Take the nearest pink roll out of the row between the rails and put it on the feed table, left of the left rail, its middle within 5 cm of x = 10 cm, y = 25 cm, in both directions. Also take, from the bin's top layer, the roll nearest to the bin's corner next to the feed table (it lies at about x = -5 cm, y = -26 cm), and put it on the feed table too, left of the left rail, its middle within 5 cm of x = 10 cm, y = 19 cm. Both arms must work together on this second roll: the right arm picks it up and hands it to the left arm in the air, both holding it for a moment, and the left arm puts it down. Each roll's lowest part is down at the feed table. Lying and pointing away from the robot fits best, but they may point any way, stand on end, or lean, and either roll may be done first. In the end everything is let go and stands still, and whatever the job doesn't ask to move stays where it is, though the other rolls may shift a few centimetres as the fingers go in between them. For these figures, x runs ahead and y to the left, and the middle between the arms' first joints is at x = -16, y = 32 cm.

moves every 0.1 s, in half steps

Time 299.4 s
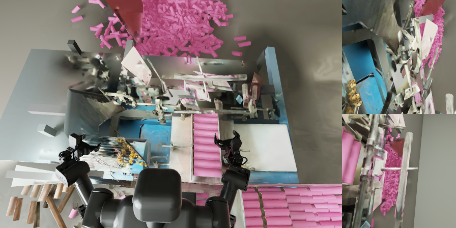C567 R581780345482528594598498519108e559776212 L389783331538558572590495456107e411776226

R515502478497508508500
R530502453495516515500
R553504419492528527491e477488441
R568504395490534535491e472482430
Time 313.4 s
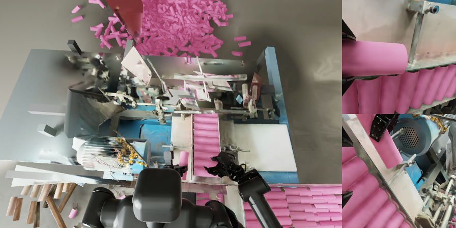C567 R555789294441573536563513577063e609726196 L522807291549579537586450491049e437777216

R480540456518452479500 L507552464490506522490e487508529
R476544455518452481500 L502548477496508518490
R476544455519452483500 L502540484496504511490
R478544456519452483500 L498532489495502507490
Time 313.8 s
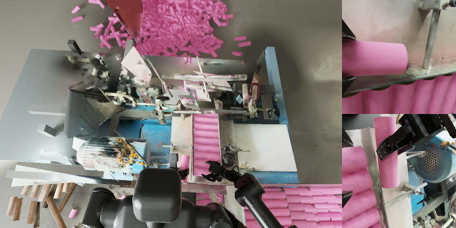C567 R550797287441576527532491594063e612720197 L524814288542584534590459489049e436777219

R478542456520452482500 L497526490e461508537
R481534465516462487500 L496516492e454510545
R486526474510474491500 L492514493
R494514487504486495500 L495508492
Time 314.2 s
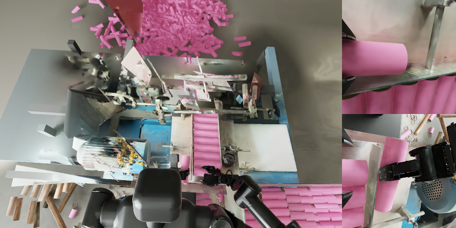C567 R547803281442579521508479598063e614717201 L525816288543584534590459489049e432779224

R498504495 L490510492e482502515
Re496506494 L490510492e483502513
Re496506492 L490510492
L495504496
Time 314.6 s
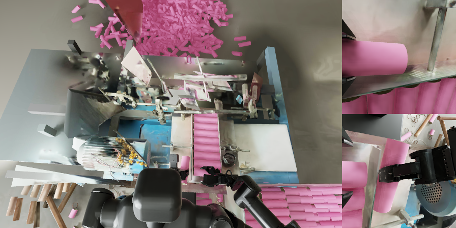C567 R547803280442579520506480598063e614718201 L524817287542585533591459489049e431779225

L495504496
L496502499
hold
hold
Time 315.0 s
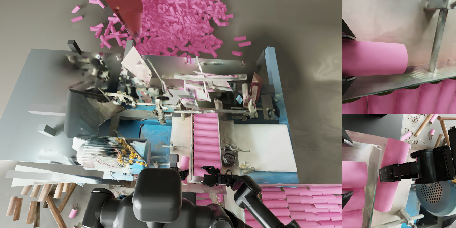C567 R547803280442579520506479598063e614718201 L524817287542585532591459489049e430779225

hold
hold
hold
R485524507 L500502500500500500514
R469548516 L500502500500500500509
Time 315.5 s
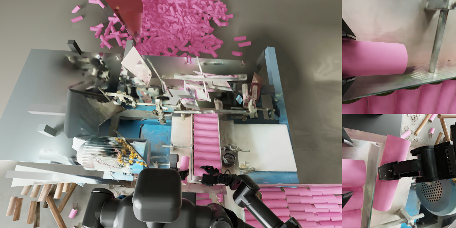C567 R545806282442579522507479597063e615718206 L523817287541585532591460489055e429779226

R470552512 L494484500501498496505e470500517
R480544508 L487466502503496491500e458500517
R490534505499494497500 L476442506507496486500
R496528501501492498500 L470424506508496479500
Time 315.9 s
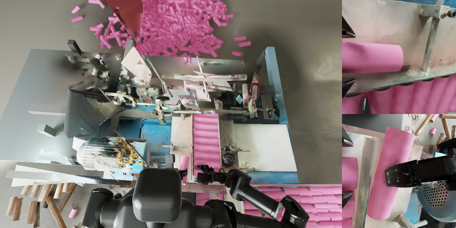C567 R541814284442579520504479598064e619716223 L520809287547581535588453490058e420778228

R498524499500492500500 L444426526519510483500
R498522499499494502500 L422434546530524488500
R499508504501498503472 L406442566537532492500
R501502503500500500472 L404446569538536495500
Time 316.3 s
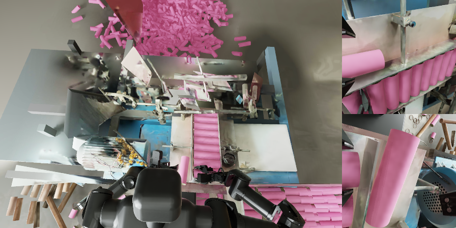C567 R540817283440578518501479598054e618722219 L505797295562568539579450464058e398771234

R503502499500500500480 L403448573539536497500
R503504499500500500487 L404448569539536497500
R503504499499500497487 L403448569541538498500
R503504499499500497487 L403448567539538497500
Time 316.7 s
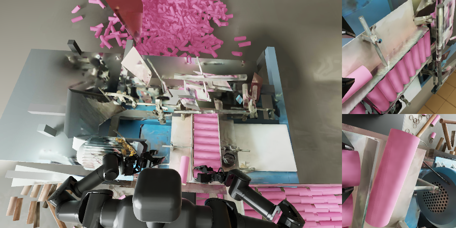C567 R540817284440578517501479598050e617722219 L486787308575555536561462431058e375753242

R503502499 L421460552530528498500
R503502499 L439476539522518499500e462442494
R503504499 L470490517511510500500e486478493
L488498509
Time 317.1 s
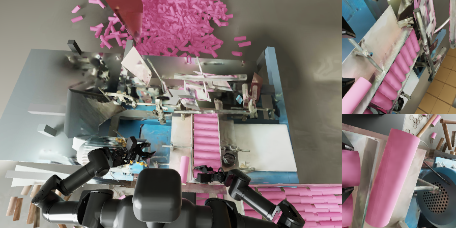C567 R540817284441578517500479598050e618721220 L476782314580550534552472419058e367741243

hold
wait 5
R500480500499502502490
R499458502499504504490
R492428504501502504490
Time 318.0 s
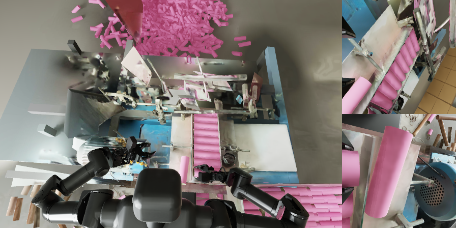C567 R540811284440578518502479598049e619715222 L476782314580550534552472419058e367741243

R495450496
R499428508504510508490
R494412528500522517490
R484408543499538527490
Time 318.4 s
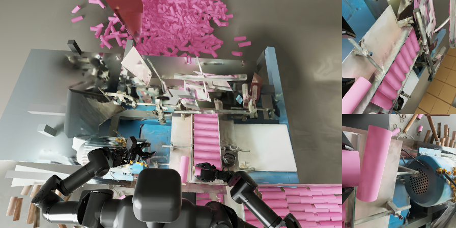C567 R539797287435573524515482597049e614722205 L476782314580550534552472419058e367741243

R483434551495546530490
R481450557495550532490
R481460557495552532490
R481460557497552533490
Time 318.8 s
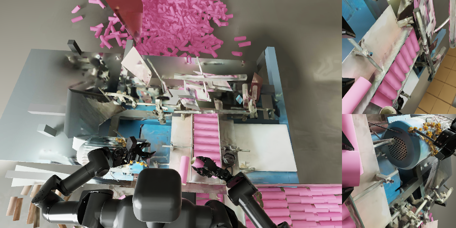C567 R536788298434559546553495584049e608731198 L476782314580550534552472419058e367741243

R478462556495550532490
R476462555494550534490
R471466551492548533490e438584488
R468472546490548533490
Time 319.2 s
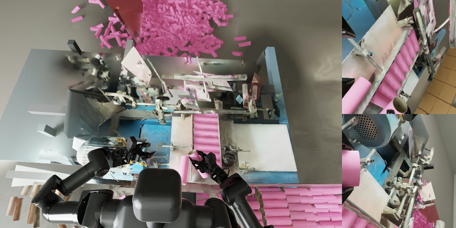C567 R532783308443550565580515558049e597745194 L476782314580550534552472419058e367741243

R459478542488548532490
R454486539486546531490
R444494531483544530490
R441502523480542531490
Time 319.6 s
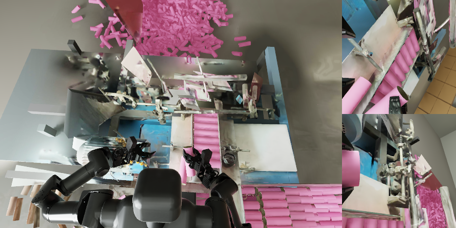C567 R524784315459549577589538524049e577762195 L476782314580550534552472419058e367741243

R432510518478540532490
R431524513474540531490
R431550509468530512490e418538538
R436572506460522494490e443536562
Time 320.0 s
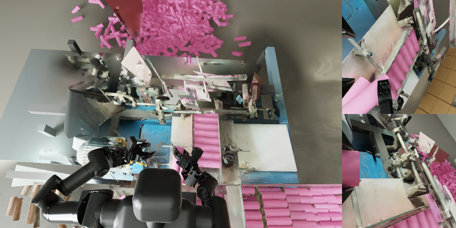C567 R512794316474563573586549489049e556772200 L476782314580550534552472419058e367741243

R459576506465504474490
R475572504471488464490
R493572506475484457490e505520591
R492572505475484457490e509516593
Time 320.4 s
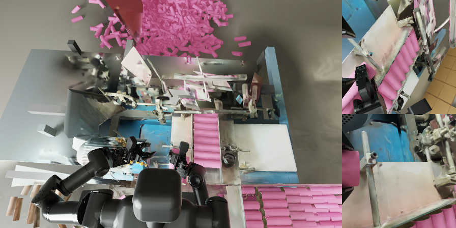C567 R508811315491583554597520485049e551777215 L476782314580550534552472419058e367741243

R496562505482486468490
R495546509490492481490
R501532509495498492490
R500522506e537496522
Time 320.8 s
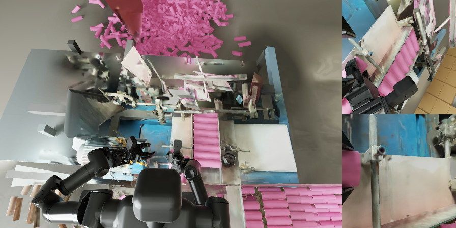C567 R508820316499588547599507489049e552778224 L476782314580550534552472419058e367741243

R502510505e539496516
R506504502
R504502501
R504502501
R504502499
R504502499
R504502499
R504502499
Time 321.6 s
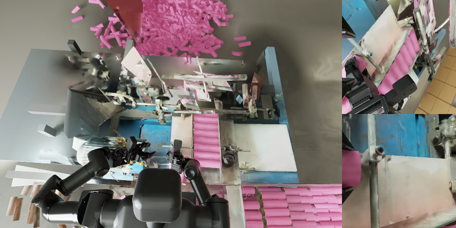C567 R507821317498588548599507490049e556778226 L476782314580550534552472419058e367741243

R504502499501500498514
R503502499501500498510
R502502501500500500507
R497498501
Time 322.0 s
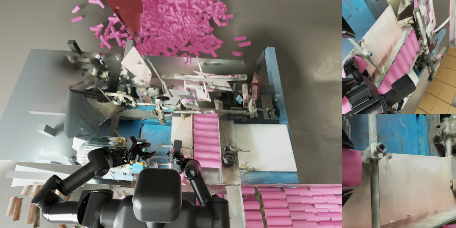C567 R508822316499588548599506490058e556778225 L476782314580550534552472419058e367741243

R497496501
R497496501
R497482501502500505500
R498468499505502508500
R506442489513504516500
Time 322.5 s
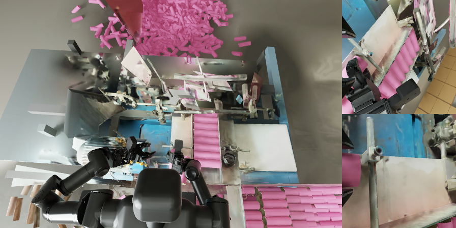C567 R508816316495586551599512489058e558777222 L476782314580550534552472419058e367741243

R509424480518506521500e551484453
R530422460521510531500e576466415
R543426446525510537500
R548448445518510528500
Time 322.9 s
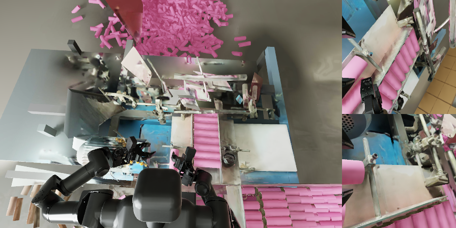C567 R513800310480573565592537487058e571771206 L476782314580550534552472419058e367741243

R536466454510508521500
R520486475505504510500
R509500488
hold
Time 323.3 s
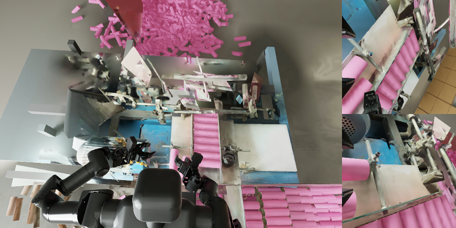C567 R517797305477570568589543486058e575765197 L476782314580550534552472419058e367741243

hold
hold
hold
hold
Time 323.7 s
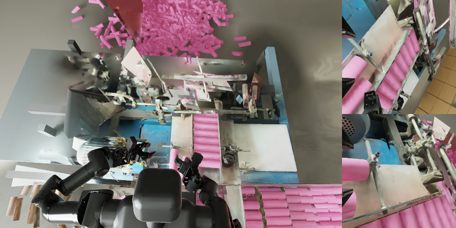C567 R517797305477570568589543486058e575765196 L476782314580550534552472419058e367741243

hold
hold
hold
hold
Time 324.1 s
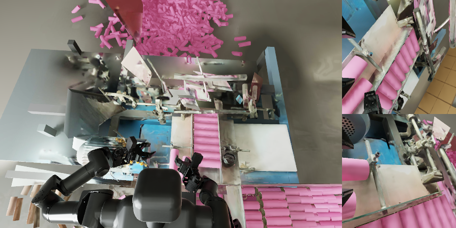C567 R517797305477570568589543486058e575765196 L476782314580550534552472419058e367741243

hold
hold
hold
hold
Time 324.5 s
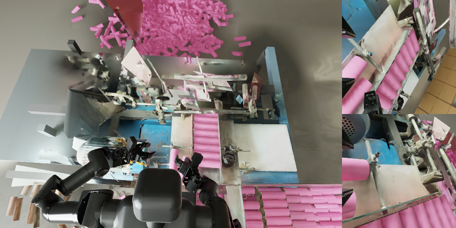C567 R517797305477570568589543486058e575765196 L476782314580550534552472419058e367741243

done
